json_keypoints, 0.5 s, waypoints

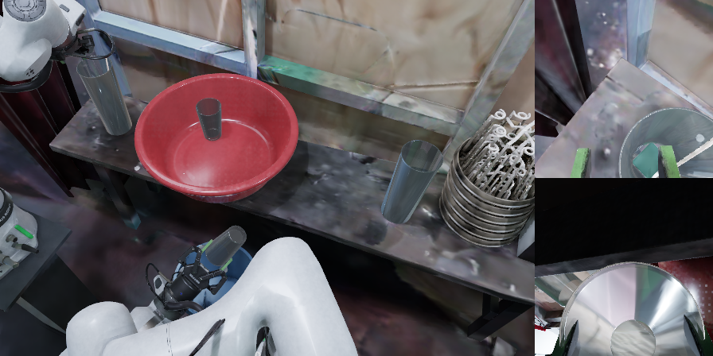R 211 -104 -76, 84 -38 39, 20 88 42, 62. L 406 392 284, 45 42 -79, 68 -73 -1, 42. Camera -213 -433 982, 54 24 -81, 40 -92 0
{"right": {"points": [110.5, -58.1, -122.9, 202.9, -140.0, -93.4, 219.7, -67.2, -58.9]}, "left": {"points": [352.8, 341.3, 378.7, 427.3, 369.4, 283.8, 385.5, 414.7, 284.4]}}

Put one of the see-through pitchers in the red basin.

{"right": {"points": [101.6, -38.7, -73.0, 194.8, -111.0, -42.6, 203.4, -77.4, -18.3]}, "left": {"points": [354.9, 345.3, 345.9, 429.4, 373.3, 251.0, 387.7, 418.6, 251.6]}}
